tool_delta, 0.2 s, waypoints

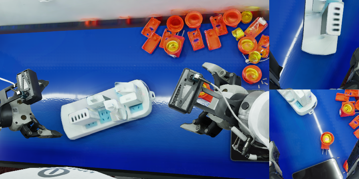R -83 683 126, -71 61 33, 43 1 90, 120. L -429 751 125, 59 79 19, 38 -7 -92, 120. Camera 848, -28 94 20, 96 29 0

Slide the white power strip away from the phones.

R500500500500500500500 L492514514498499512500
